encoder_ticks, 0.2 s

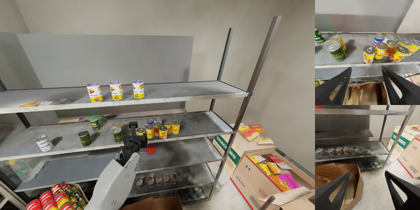R joints 15 -3 -1 62 -3 21 1, 438 -260 -422, 93 -1 -37, -1 -100 2, 89. L joints 12 21 -18 -120 53 50 -52, 628 185 127, 90 7 -43, 9 -99 4, 76. Torso joints -115. Base. Camera 148 62 582, 89 1 -46, 1 -100 0
2222,2012,2039,2756,2019,2289,2063,89,2182,2284,1849,682,2652,2616,1457,76,-115,0,0,2048

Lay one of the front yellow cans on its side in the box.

2222,2012,2039,2756,2019,2289,2063,89,2169,2355,1838,701,2630,2542,1561,76,-115,0,0,2048
